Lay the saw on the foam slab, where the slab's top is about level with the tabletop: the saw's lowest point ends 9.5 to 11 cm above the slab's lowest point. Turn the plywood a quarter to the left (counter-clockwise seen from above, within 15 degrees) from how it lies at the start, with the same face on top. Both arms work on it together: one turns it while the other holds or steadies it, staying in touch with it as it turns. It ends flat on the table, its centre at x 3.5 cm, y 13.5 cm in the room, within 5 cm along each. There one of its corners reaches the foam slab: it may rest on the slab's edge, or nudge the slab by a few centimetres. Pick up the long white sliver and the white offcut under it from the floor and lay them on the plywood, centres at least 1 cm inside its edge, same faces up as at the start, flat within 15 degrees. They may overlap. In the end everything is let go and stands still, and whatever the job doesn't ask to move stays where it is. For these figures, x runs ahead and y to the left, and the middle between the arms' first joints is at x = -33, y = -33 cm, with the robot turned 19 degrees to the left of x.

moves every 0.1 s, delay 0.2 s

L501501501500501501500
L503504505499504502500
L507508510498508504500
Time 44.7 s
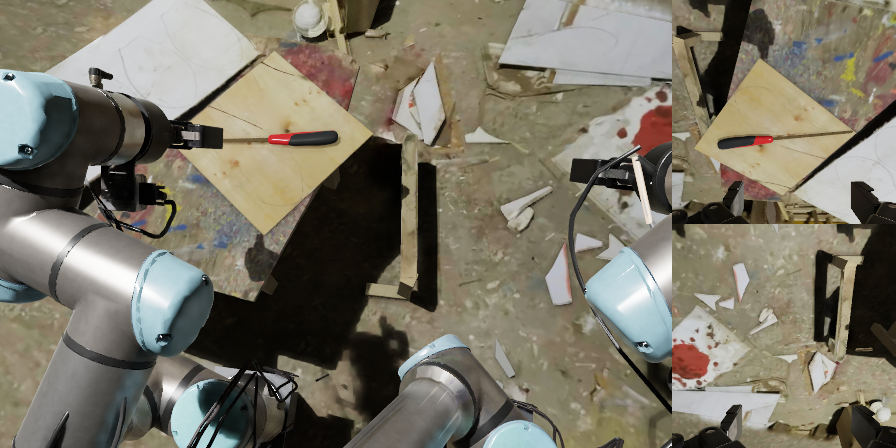C570 R581644316505588547401500512088 L437646334504589546401499511087

L511515517496513507500
L516521524494519509500
L521528531493524512500
L524535537491529513500
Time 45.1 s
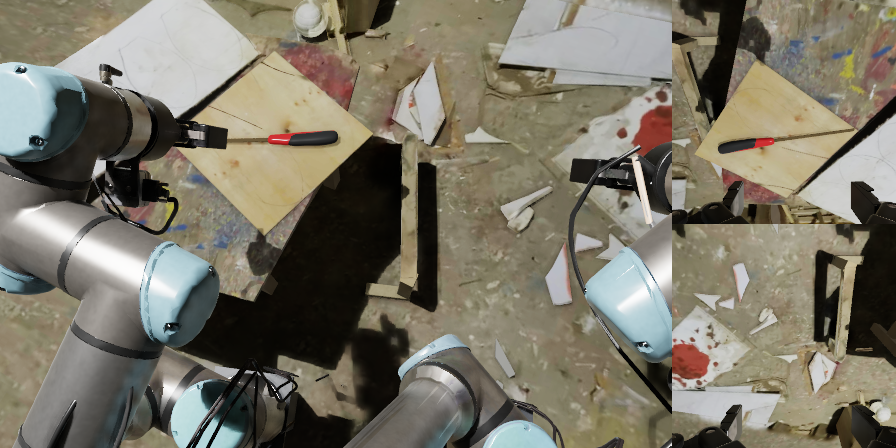C570 R581644316505588547401500512088 L438648336504590544401496516087

L527542541490533515500
L530549544489537515500
L531556546488540515500
L532562546487543515500
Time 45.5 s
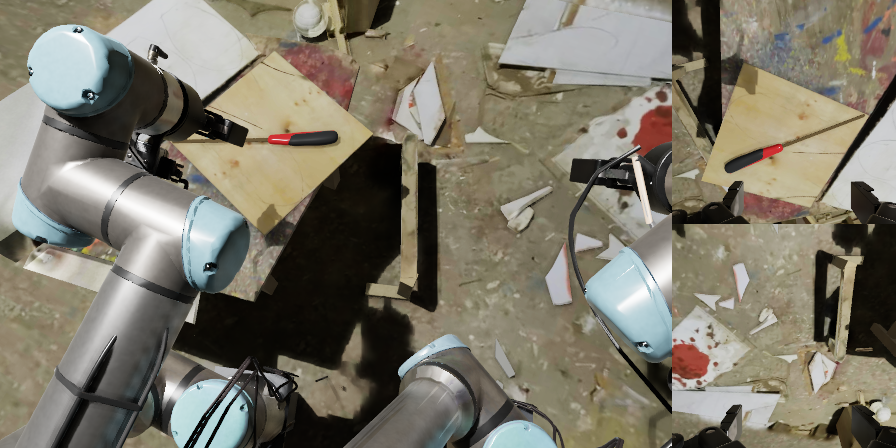C570 R581644316505588547401500512088 L444656345503593537409487538087

L532568546486545514500
L531572544486546513500
L529575542486546511500
L528577538486545509500
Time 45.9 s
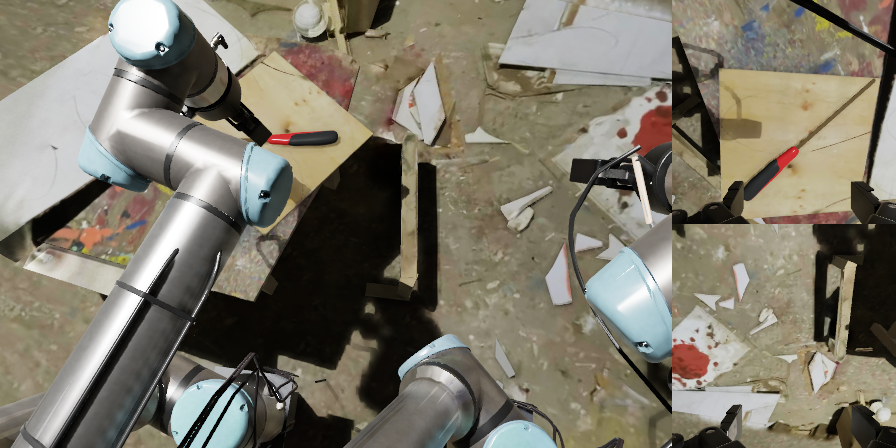C570 R581644316505588547401500512088 L451670356502597526429483569087

L525577534486543508500
L523575530487541506500
L520571525488537505500
L517565521489533503500
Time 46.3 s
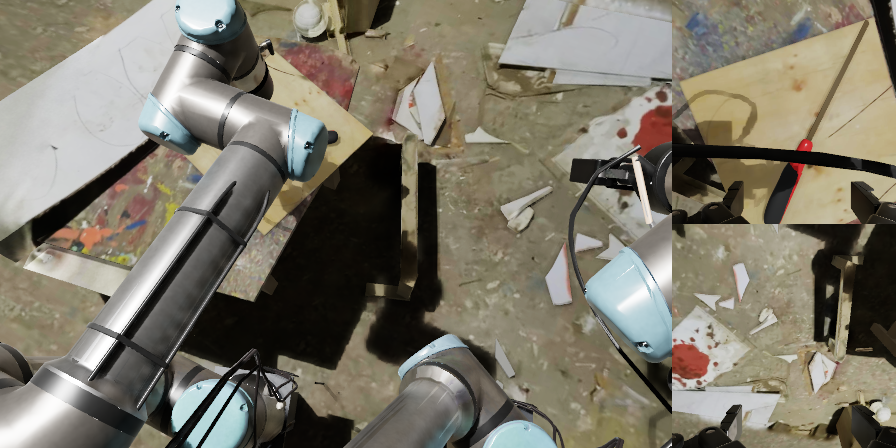C570 R581644316505588547401500512088 L458688365501599514461488591087

L514557517491529502500
L511546513492523501500
L508534509495517501500
L505522506496511500500
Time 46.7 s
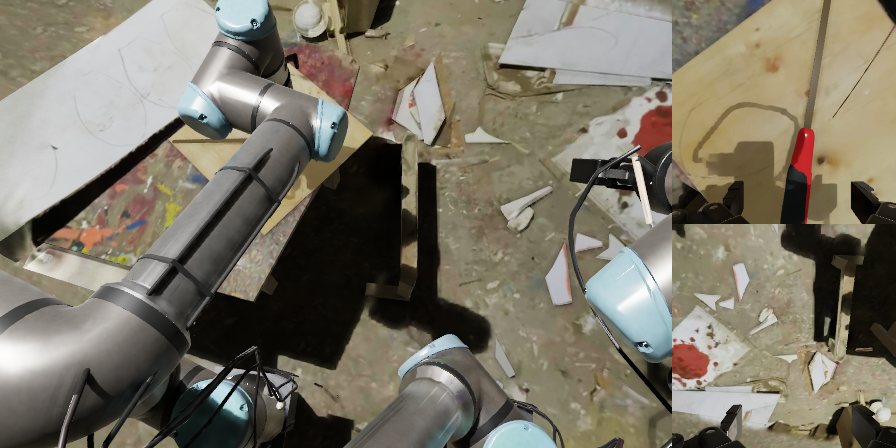C570 R581644316505588547401500512088 L462704370500600504489496599087

L503512504498506500500
L502506502499503500500
L501503502
hold
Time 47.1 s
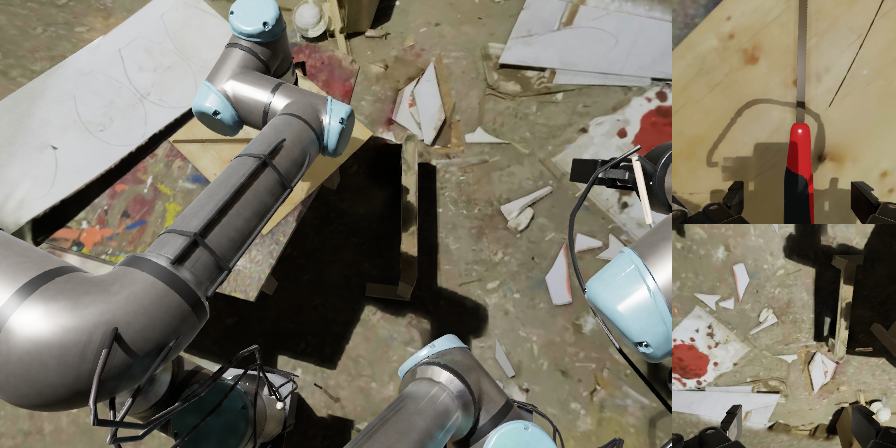C570 R581644316505588547401500512088 L463710372500600500500500600087

hold
hold
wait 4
L500506500500500500464
L501512501500500500464
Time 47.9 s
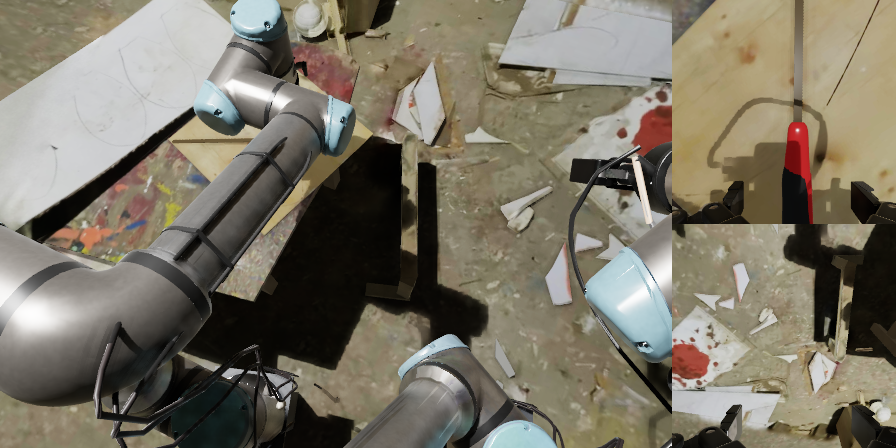C570 R581644316505588547401500512088 L463711372500600500501500600087

L501517501500500500464
L501516501
L501518501500501500476
L501519501500501500492
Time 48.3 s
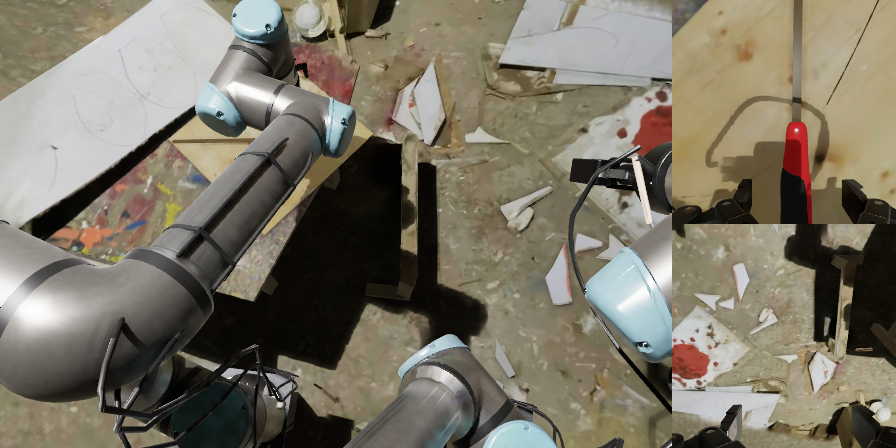C570 R581644316505588547401500512088 L463712373500600500501500600076

L501516501
L501512500
L501508500
L500505499
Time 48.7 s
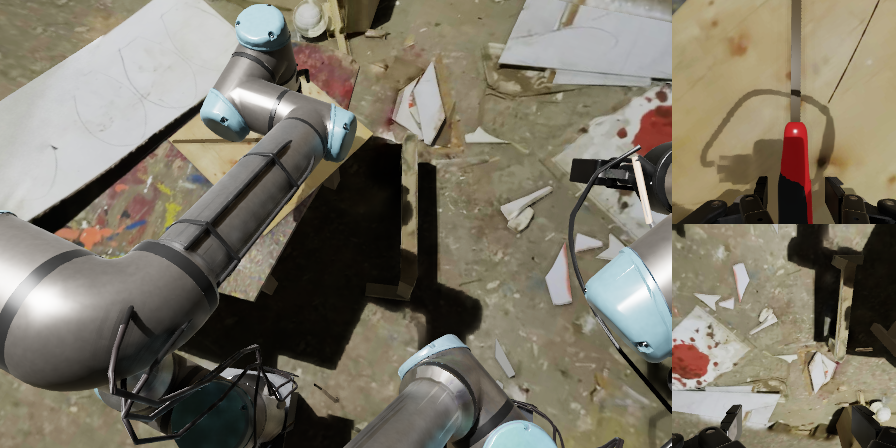C570 R581644316505588547401500512088 L464717373500600501501499600051

L500503499
L500502499499500500460
L500501499500500500460
L500500499500500500460
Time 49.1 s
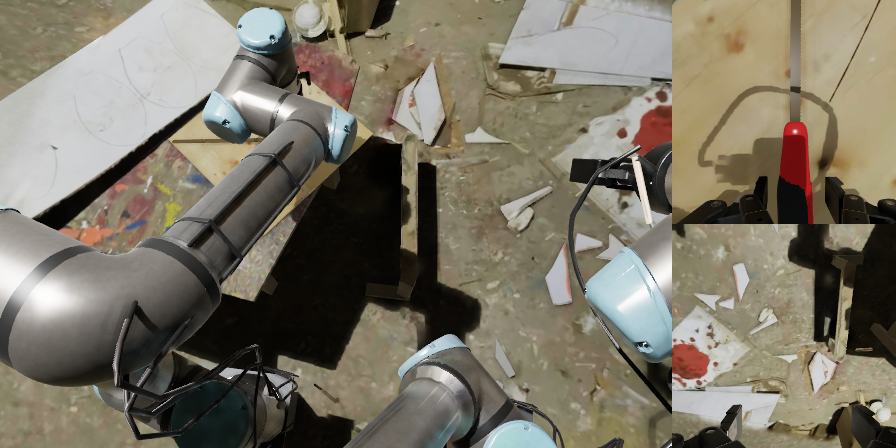C570 R581644316505588547401500512088 L464718373500600501502499600051

hold
L500499500500500500460
L500498500500500500470
L500498500500500500470
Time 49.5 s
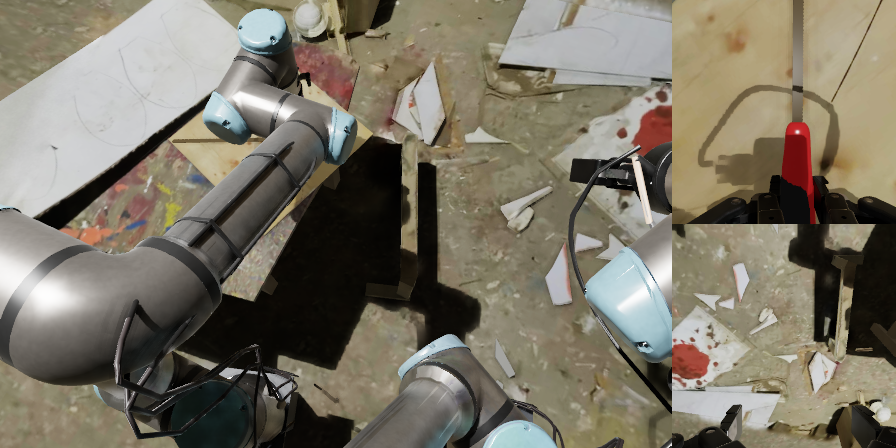C570 R581644316505588547401500512088 L464719373500600500502500600030

L500498500500500500470
hold
hold
hold
hold
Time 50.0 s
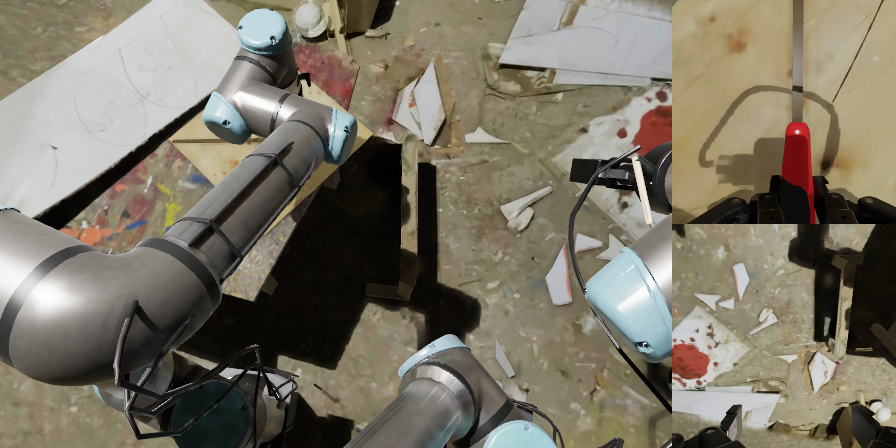C570 R581644316505588547401500512088 L464719373500600500502500600030

L500493501
L500486501
L500475500
L500466500
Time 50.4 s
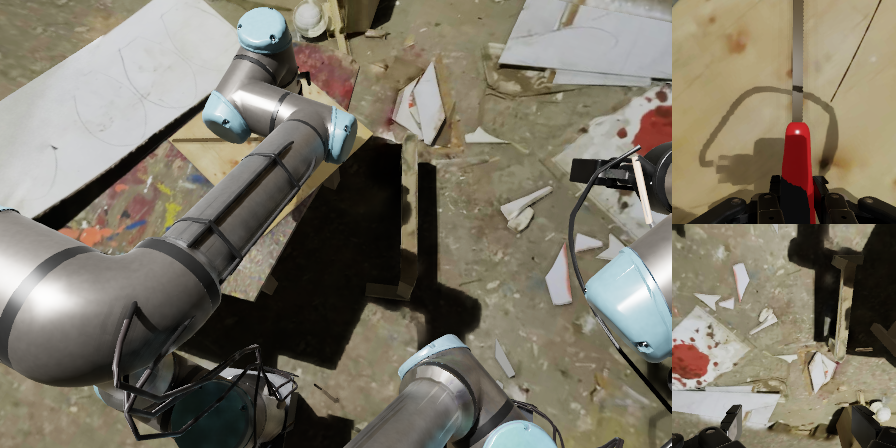C570 R581644316505588547401500512088 L464718373500600500502500600030

L500463500
L500462500
L500471500
L500481499
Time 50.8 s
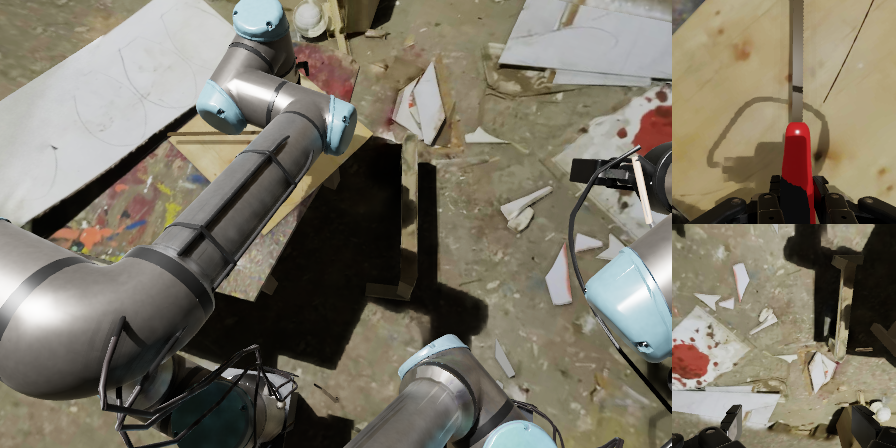C570 R581644316505588547401500512088 L464712373500600500502500600030

L500489499
L500495499
hold
hold
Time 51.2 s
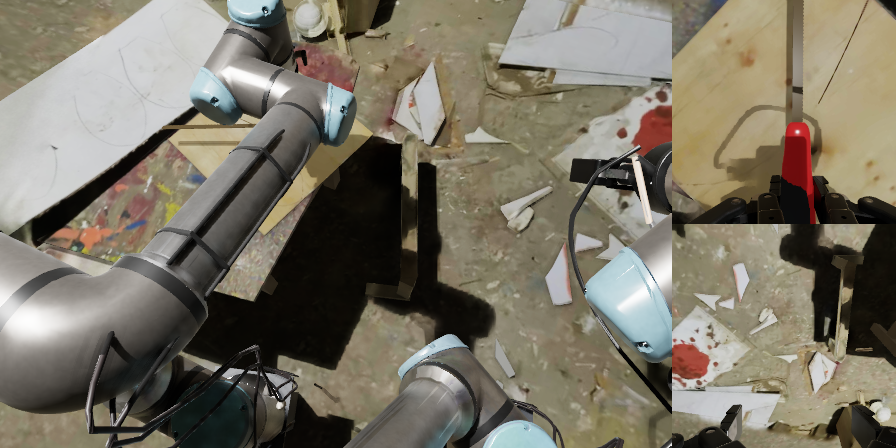C570 R581644316505588547401500512088 L464705373500600500502500600030

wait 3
L497500505
L491499518
L480498537499500501490
L465499558498500501490
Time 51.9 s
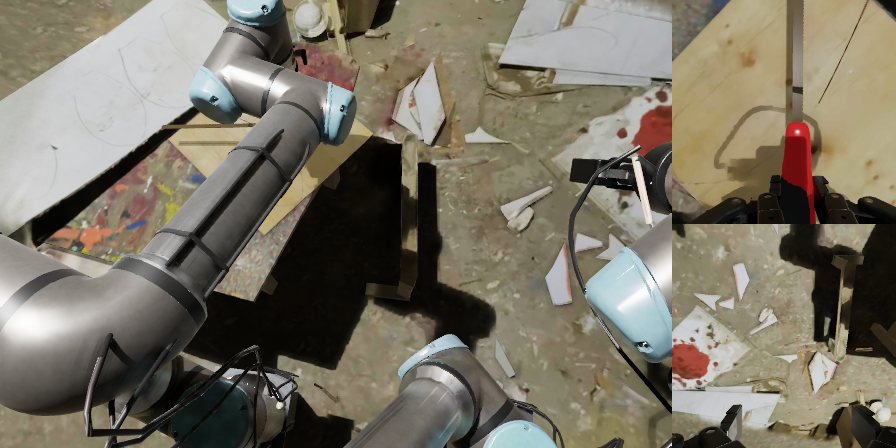C570 R581644316505588547401500512088 L464704373500600500502500600030

L448500578497500501490
L429504592496500501490
L411509600495500501490
L426509578496500501490
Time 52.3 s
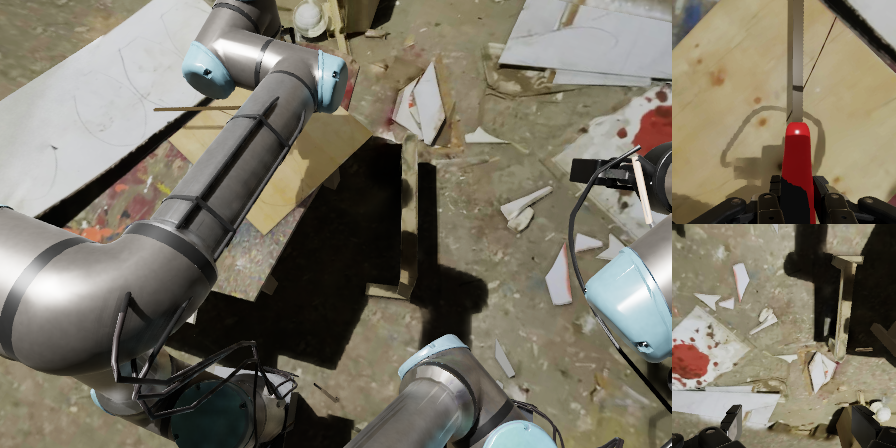C570 R581644316505588547401500512088 L457703385500600499502501600030

L415514576496500500490
L406519571496500500490
L396524568496500500490
L416521551497500500490
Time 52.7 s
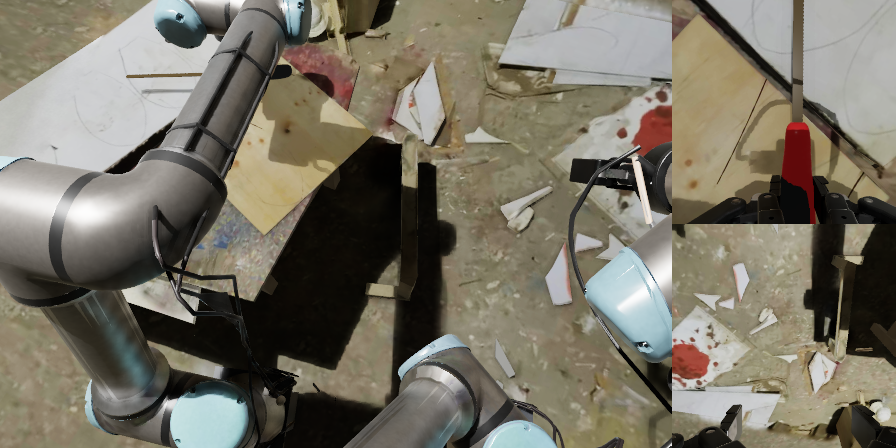C570 R581644316505588547401500512088 L438705406499600496502504600030

L417522543497500500490
L426521533
L439518525498500499490
L456514517
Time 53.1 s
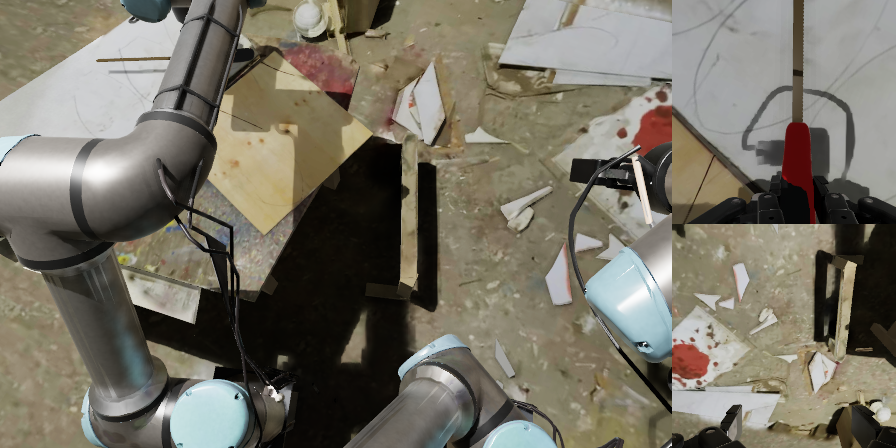C570 R581644316505588547401500512088 L417709420499600493502507600030

L473510510
L485506505
L493504502
L496503501
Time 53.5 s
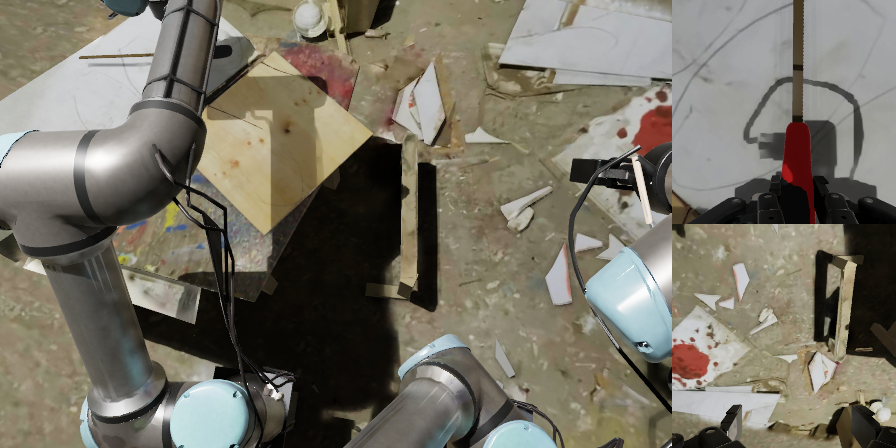C570 R581644316505588547401500512088 L405712425500600492502508600030

L498503500
L500502500
hold
hold
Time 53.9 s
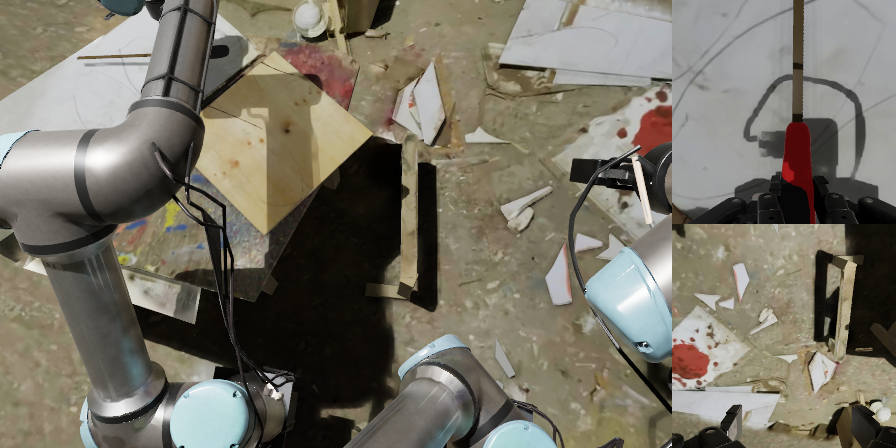C570 R581644316505588547401500512088 L403713425500600492502508600030

hold
L501505499
L501510499
L501513500
L500515500
L500512500500500501520
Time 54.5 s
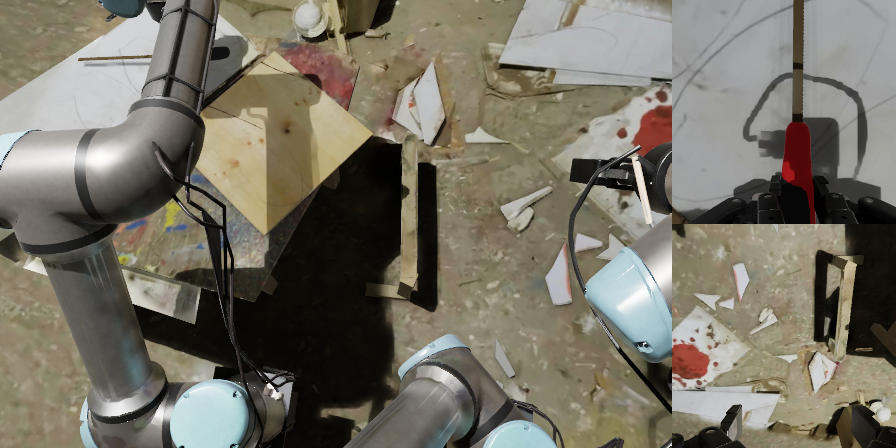C570 R581644316505588547401500512088 L404715425500600492502508600030

L500509500500500501520
L500505500500500501520
L500503500500500500520
L500501500500500500519
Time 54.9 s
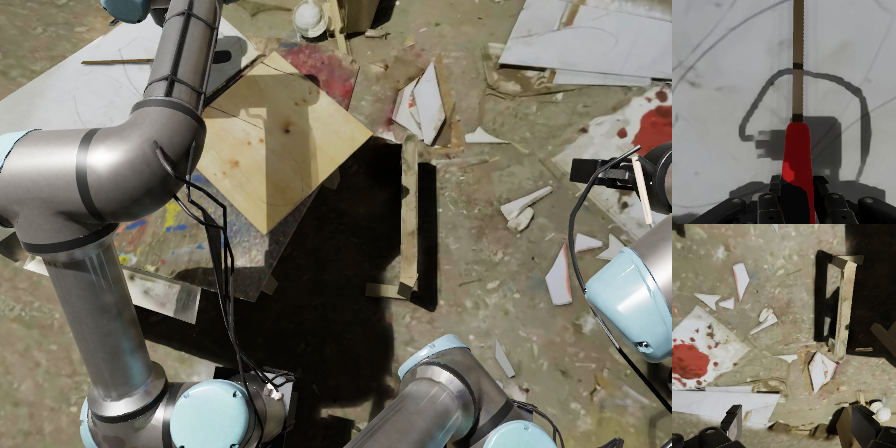C570 R581644316505588547401500512088 L404717425500600492502508600030

hold
hold
hold
hold
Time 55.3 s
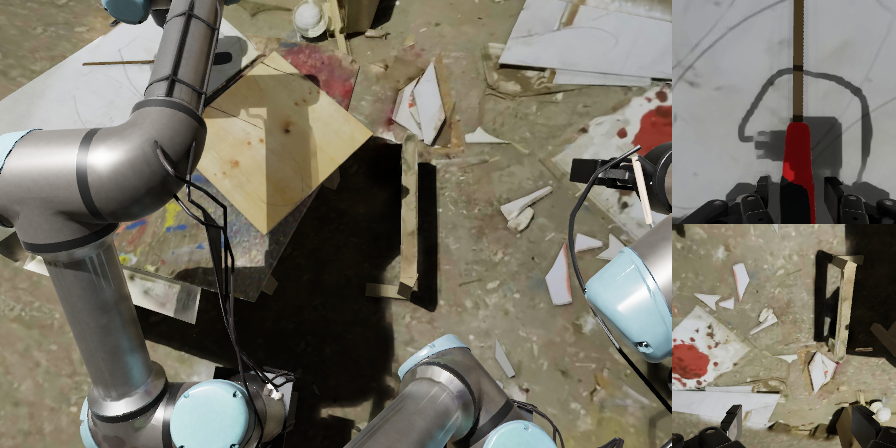C570 R581644316505588547401500512088 L404718425500600492502508600050

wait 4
L500493500
L500486500
L500475500
L499464500
L499459500
L499457500
L500466500
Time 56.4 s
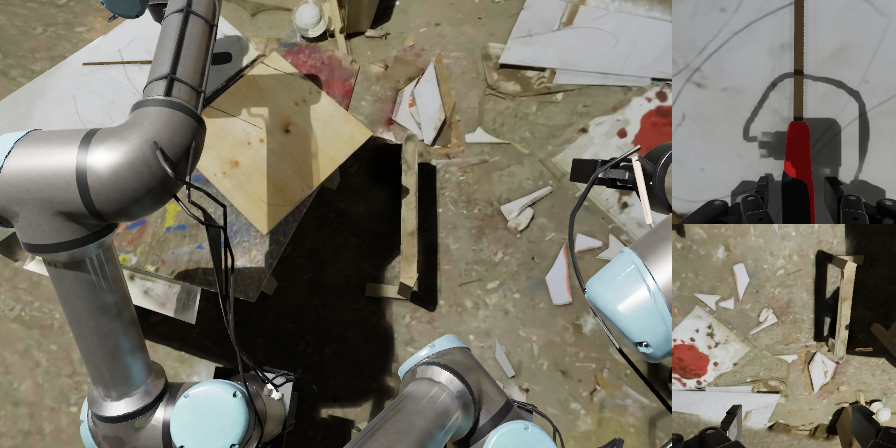C570 R581644316505588547401500512088 L404714425500600491502509600050

L500476500
L500484500
L500490500
L500493500
